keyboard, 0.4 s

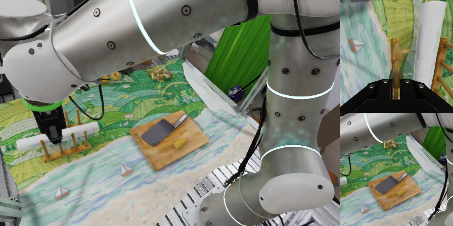R -248 606 383, 2 100 -2, -51 3 86, 10. Camera 730, 17 70 70, 97 -23 0

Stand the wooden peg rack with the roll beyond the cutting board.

> d50 w91 q2 x10
